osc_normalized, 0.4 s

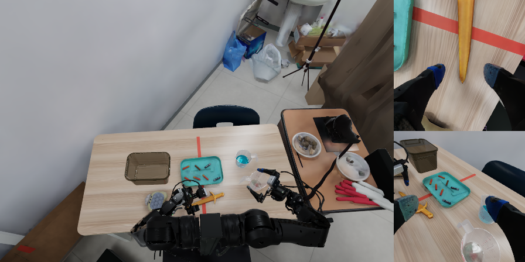R 253 -239 223, 62 76 -20, 78 -62 7, 93. L 196 47 54, 10 -30 -95, -95 -31 -1, 55. Camera -109 45 1244, 53 -2 -85, -4 -100 0

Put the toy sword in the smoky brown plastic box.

[0.000, 0.000, 0.000, 0.000, 0.000, 0.000, -1.00, -0.013, 0.006, -0.114, 0.009, 0.004, -0.016, -0.17]
